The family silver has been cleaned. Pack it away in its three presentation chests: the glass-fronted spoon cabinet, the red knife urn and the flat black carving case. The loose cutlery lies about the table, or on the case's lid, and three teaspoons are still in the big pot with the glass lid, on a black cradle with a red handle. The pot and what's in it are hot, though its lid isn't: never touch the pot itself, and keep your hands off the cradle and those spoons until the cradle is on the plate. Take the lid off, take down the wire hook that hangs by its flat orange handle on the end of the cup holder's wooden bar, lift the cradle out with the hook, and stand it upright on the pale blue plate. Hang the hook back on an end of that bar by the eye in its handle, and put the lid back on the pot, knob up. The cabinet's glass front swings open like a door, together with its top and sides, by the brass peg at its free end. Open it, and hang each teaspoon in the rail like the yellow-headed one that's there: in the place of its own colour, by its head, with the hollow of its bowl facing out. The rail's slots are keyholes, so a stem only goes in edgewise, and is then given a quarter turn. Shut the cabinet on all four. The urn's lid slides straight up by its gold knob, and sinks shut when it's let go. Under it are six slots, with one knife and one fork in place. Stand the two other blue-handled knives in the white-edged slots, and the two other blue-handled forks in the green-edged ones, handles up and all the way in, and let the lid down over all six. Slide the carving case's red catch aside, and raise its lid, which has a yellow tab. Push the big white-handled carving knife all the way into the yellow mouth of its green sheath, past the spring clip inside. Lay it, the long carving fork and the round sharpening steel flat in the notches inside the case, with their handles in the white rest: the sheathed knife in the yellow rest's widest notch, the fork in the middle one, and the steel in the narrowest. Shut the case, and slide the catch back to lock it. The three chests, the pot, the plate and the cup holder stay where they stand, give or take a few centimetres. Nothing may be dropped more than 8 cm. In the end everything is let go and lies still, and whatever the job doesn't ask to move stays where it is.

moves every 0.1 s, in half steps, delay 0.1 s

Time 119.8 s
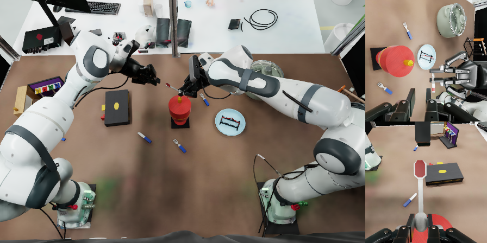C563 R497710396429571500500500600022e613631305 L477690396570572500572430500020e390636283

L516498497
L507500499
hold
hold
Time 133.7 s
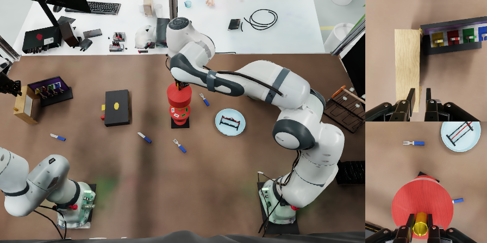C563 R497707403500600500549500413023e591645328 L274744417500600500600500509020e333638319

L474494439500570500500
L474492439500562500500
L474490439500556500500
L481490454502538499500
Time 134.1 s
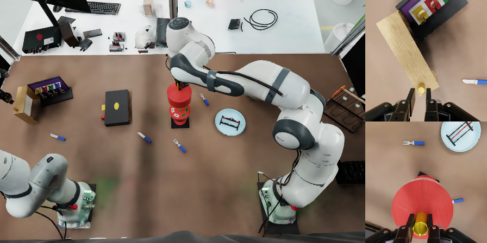C563 R497707403500600500549500413023e591645328 L268742404499600499592500461020e336636314

L485492466502522499500
L496498485500510500500
L501500494
hold
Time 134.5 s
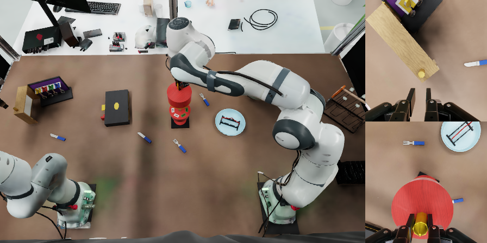C563 R497707403500600500549500413023e591645328 L266741400500600500588500452020e337634312

hold
hold
L503518507500502500523
L507536515501504502523
L508562522500506503520
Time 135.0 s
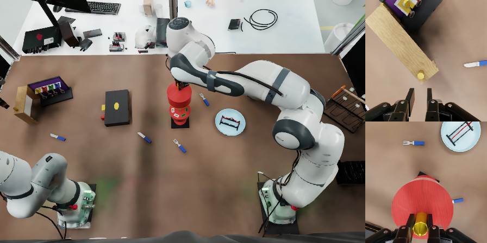C563 R497707403500600500549500413023e591645328 L267744401500600501587500451032e336635313

L508574522498506501511
L504562515
L498544504
L495516497
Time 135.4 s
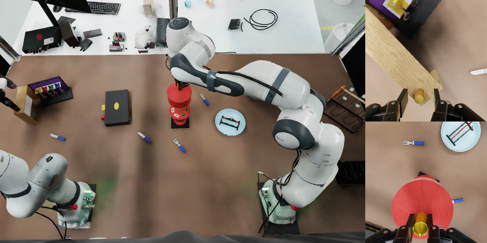C563 R497707403500600500549500413023e591645328 L268757404500600500586500448043e331638316

L499504498
hold
hold
hold
L498500501500500500460
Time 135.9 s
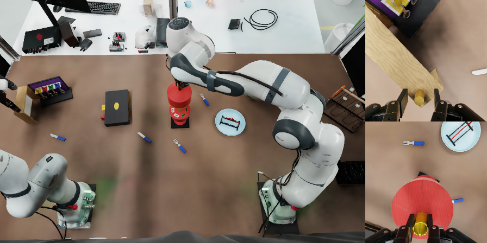C563 R497707403500600500549500413023e591645328 L268758404500600500586500448043e331638317

L500500500500500500460
L500500500500500500461
L500502500500500500471
L500502500500500500480
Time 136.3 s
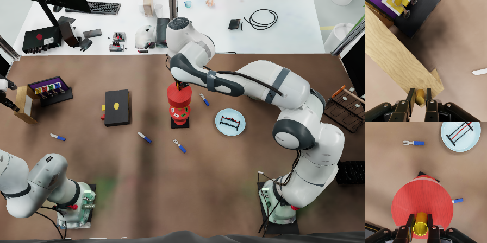C563 R497707403500600500549500413023e591645328 L268757404500600500586500448015e331638317

L500502500500500500486
L510502500500492500486
L523502500500482500486
L545502502500470500490
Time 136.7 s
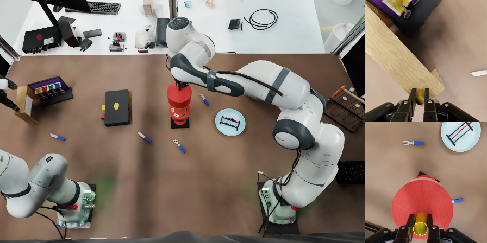C563 R497707403500600500549500413023e591645328 L270757404500600500589500454015e332637316

L559502506501460502490
L567502513501456502490
L567502516501456502490
L564502523500456500490
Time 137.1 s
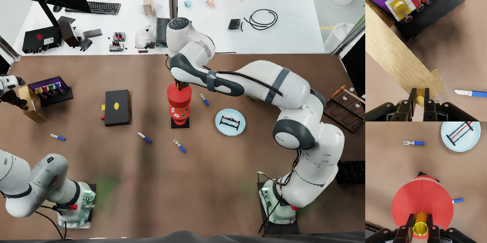C563 R497707403500600500549500413023e591645328 L283757406499600500599501484015e337636316

L563502527500456500490
L559502535500456500490
L557502536500456500490
L552502543500456500490
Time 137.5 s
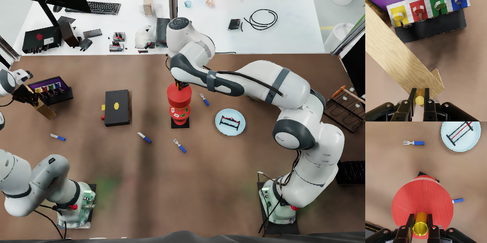C563 R497707403500600500549500413023e591645328 L296758414499600500598501519015e340635318

L549502548500458500490
L544500552500458500490
L541502554500456500490
L535502559500456500490
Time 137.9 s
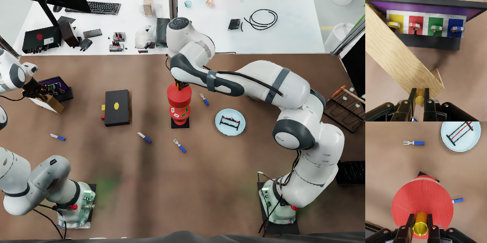C563 R497707403500600500549500413023e591645328 L305758424499600500586500550015e339638322

L532502562497456500490
L524502565497458500490
L522502565497458500490
L514504566500456500490
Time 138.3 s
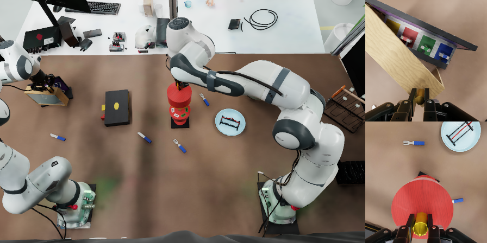C563 R497707403500600500549500413023e591645328 L310757438499600500565501576015e336642330

L510504566500456500490
L506504555499466498490
L502504544497474500490
L502504532499480498490
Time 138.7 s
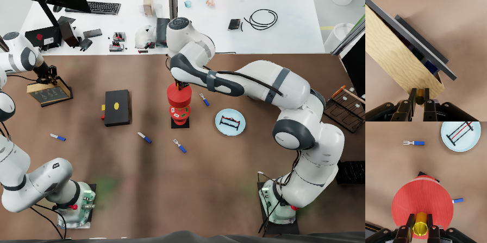C563 R497707403500600500549500413023e591645328 L310757450500600500542500591015e334648338

L503504523500486500490
L503504510500494500490
L505504503
L504504502
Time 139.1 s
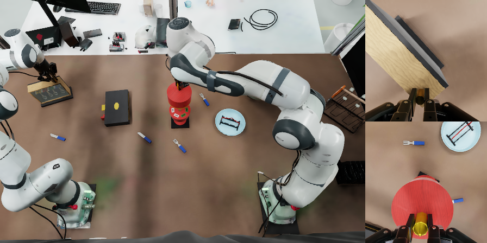C563 R497707403500600500549500413023e591645328 L310757452499600500536501593015e333650341

L504504502
L504504502
L504504502
L504504502
L504504502
L504504502500500500526
L504504502500500500526
L504504502500500500525
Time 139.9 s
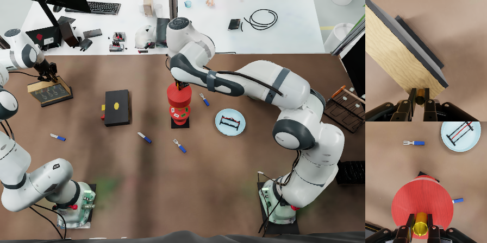C563 R497707403500600500549500413023e591645328 L310758452500600499536501593025e333650341

L500500503500500500516
L498480501500500500507
L500462500
L504438489500500503500
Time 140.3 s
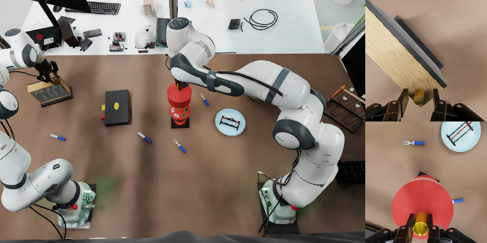C563 R497707403500600500549500413023e591645328 L310755453499600500536500593041e335649339

L507426477501500504500
L515458436506498513500
L518496401509498521500
L522540374511500527500
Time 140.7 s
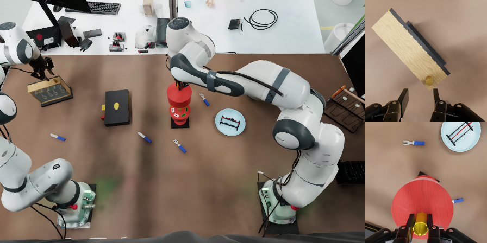C563 R497707403500600500549500413023e591645328 L312745442489599503535501594041e342641329

L522552372511500527500
L519564374510498525500
L518568375510498522500
L517568378509500521500
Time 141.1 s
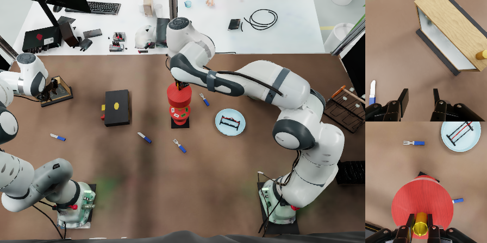C563 R497707403500600500549500413023e591645328 L316758415472595509534501594041e354632312

L517568378509500521500
L519568380511498520500
L517566381509498518500
L516558392507500515500
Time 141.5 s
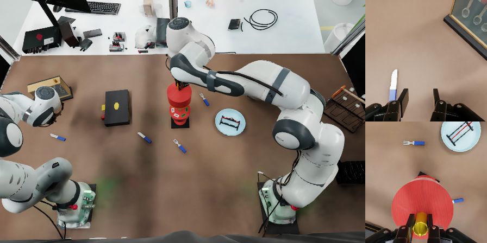C563 R497707403500600500549500413023e591645328 L321773389459590514533501594041e362630303

L513546405506500513500
L510530436505500509500
L508518455e501500492
L502506483e495498494
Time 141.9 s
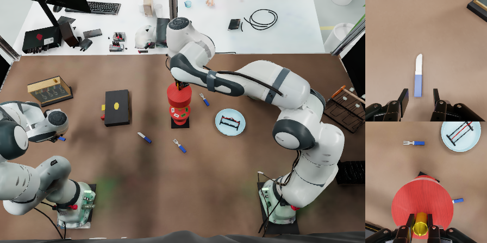C563 R497707403500600500549500413023e591645328 L323780374453587517534500594041e365630301

L499502493
hold
hold
hold
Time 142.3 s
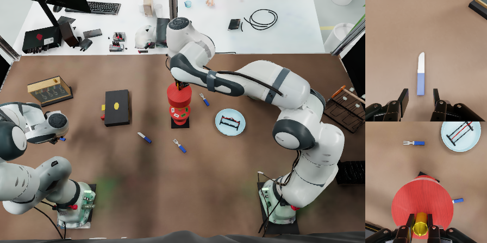C563 R497707403500600500549500413023e591645328 L323780373453587517534500594041e363630302

hold
L492512499
L486524501
L474548506500502500500
L466560509
L471556508
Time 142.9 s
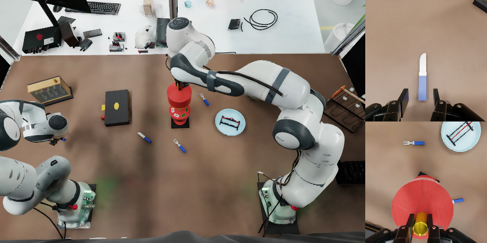C563 R497707403500600500549500413023e591645328 L318788373453587517534501594041e354631309

L479540509
L485522510
L488520507
L491514502
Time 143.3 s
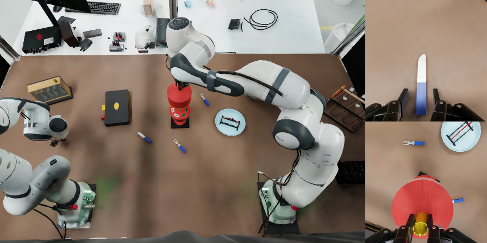C563 R497707403500600500549500413023e591645328 L315795375453586517534500594041e343635317

L496506501
hold
hold
hold
L500498500500502500460
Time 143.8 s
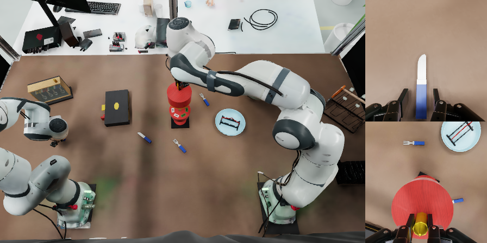C563 R497707403500600500549500413023e591645328 L314796375453587517534500594041e341635319

L500498500500502500460
L502500499500500500463
L499500498500500500472
L500484500500500500482
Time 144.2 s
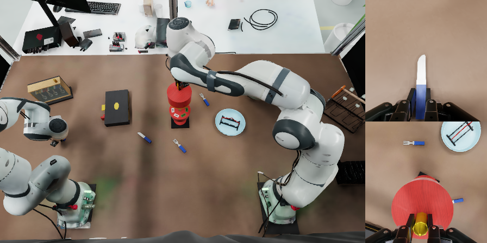C563 R497707403500600500549500413023e591645328 L314796375453587517535500594015e343635317

L500466500500500500486
L524454517502500499486
L547456529503500497486
L586462546507498492490
